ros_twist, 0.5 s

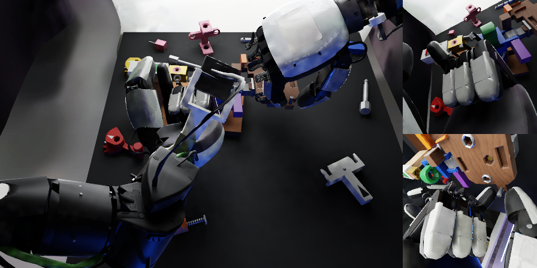R 449 -91 78, -49 4 -87, -4 -100 -2, 13, tips 40 91 66, 43 52 70, 23 74 4, 38 72 -9, 49 71 -26. L 472 103 138, 78 61 15, 49 -44 -75, 19, tips 34 -95 73, 34 -49 74, 17 -76 7, 31 -76 -4, 42 -80 -24. Camera 138 46 463, 56 0 -83, -4 -100 -3

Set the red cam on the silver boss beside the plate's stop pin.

right_twist: {linear: {x: 0.003, y: 0.003, z: 0.034}, angular: {x: 0.01, y: 0.00, z: 0.00}}
right_gripper: {position: 0.019}
right_thumb: {thumb_x: 0.000, thumb_y: 0.000, thumb_z: 0.000}
right_index: {index_x: 0.000, index_y: -0.002, index_z: 0.001}
right_middle: {middle_x: 0.000, middle_y: 0.000, middle_z: 0.000}
right_ring: {ring_x: 0.000, ring_y: 0.000, ring_z: 0.000}
right_little: {little_x: 0.000, little_y: 0.000, little_z: 0.000}
left_twist: {linear: {x: 0.000, y: 0.000, z: 0.000}, angular: {x: 0.00, y: 0.00, z: 0.00}}
left_gripper: {position: 0.024}
left_thumb: {thumb_x: 0.000, thumb_y: 0.000, thumb_z: 0.000}
left_index: {index_x: 0.000, index_y: 0.000, index_z: 0.000}
left_middle: {middle_x: 0.000, middle_y: 0.000, middle_z: 0.000}
left_ring: {ring_x: 0.000, ring_y: 0.000, ring_z: 0.000}
left_little: {little_x: 0.000, little_y: 0.000, little_z: 0.000}
